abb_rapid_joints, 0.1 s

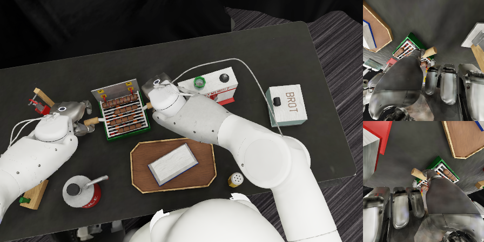R joints 89 9 -46 47 -59 9 -21, 561 99 75, 0 0 -100, -98 -19 0, 33, tips -43 -80 200, -40 -123 201, -17 -80 100, 3 -81 93, 21 -87 83. L joints 91 -50 -43 80 -69 -10 -14, 520 309 76, 4 -16 -99, 98 20 0, 34, tips -36 82 198, -35 126 199, -12 80 100, 8 81 93, 26 87 83. Camera 179 44 1070, 30 -3 -95, -9 -100 0
T_ROB_R: MoveAbsJ [88.6,8.7,-45.5,47.4,-58.6,8.6,-21.1], vmax, fine, tool0;
T_ROB_R: g_MoveTo 33.4;
T_ROB_R: Set_thumb [-42.5,-80.2,200.2];
T_ROB_R: Set_index [-40.0,-122.6,200.9];
T_ROB_R: Set_middle [-17.2,-80.1,99.9];
T_ROB_R: Set_ring [3.0,-81.3,93.4];
T_ROB_R: Set_little [21.3,-86.9,82.8];
T_ROB_L: MoveAbsJ [91.0,-50.1,-43.2,79.7,-69.1,-9.8,-13.5], vmax, fine, tool0;
T_ROB_L: g_MoveTo 34.0;
T_ROB_L: Set_thumb [-35.7,81.8,198.0];
T_ROB_L: Set_index [-35.4,125.9,199.4];
T_ROB_L: Set_middle [-12.5,79.6,100.2];
T_ROB_L: Set_ring [7.5,81.2,93.4];
T_ROB_L: Set_little [25.5,87.1,82.5];

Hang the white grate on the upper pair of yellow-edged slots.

T_ROB_R: MoveAbsJ [86.7,9.1,-46.1,45.7,-59.1,7.8,-20.5], vmax, fine, tool0;
T_ROB_R: g_MoveTo 30.7;
T_ROB_R: Set_thumb [-42.0,-81.2,199.9];
T_ROB_R: Set_index [-39.6,-121.2,200.6];
T_ROB_L: MoveAbsJ [89.0,-48.9,-43.1,78.0,-68.8,-11.2,-12.9], vmax, fine, tool0;
T_ROB_L: g_MoveTo 31.3;
T_ROB_L: Set_index [-35.0,124.8,199.1];
